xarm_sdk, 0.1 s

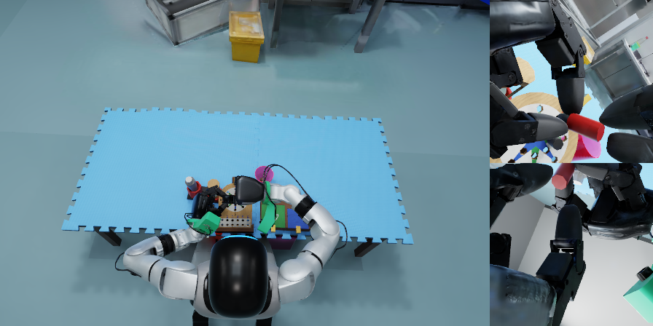R 278 24 213, 36 51 -78, -38 85 37, 24, tips 6 70 125, 3 104 119, -42 46 51. L 294 44 172, 31 -92 -24, -86 -16 -49, 8, tips -3 -82 125, -4 -96 120, -46 -48 60. Camera -132 -2 1105, 52 -1 -85, 1 -100 2
right.set_servo_cartesian([278.0, 24.5, 213.4, 154.6, 29.8, -168.8])
right.set_gripper_position(219)
right.move_thumb(6.3, 69.8, 125.4)
right.move_index(3.0, 103.7, 118.6)
right.move_middle(-42.2, 46.0, 50.9)
left.set_servo_cartesian([293.6, 43.9, 172.4, -115.8, -57.2, -139.2])
left.set_gripper_position(73)
left.move_thumb(-3.2, -81.6, 124.9)
left.move_index(-3.8, -96.2, 120.2)
left.move_middle(-46.2, -48.0, 60.0)

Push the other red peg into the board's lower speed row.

right.set_servo_cartesian([278.2, 24.3, 213.5, 154.6, 29.8, -168.8])
right.set_gripper_position(280)
right.move_thumb(6.3, 69.9, 125.3)
right.move_index(3.2, 102.9, 118.3)
left.set_servo_cartesian([293.2, 43.8, 175.3, -114.8, -57.1, -140.2])
left.set_gripper_position(0)
left.move_index(-3.9, -96.6, 120.4)
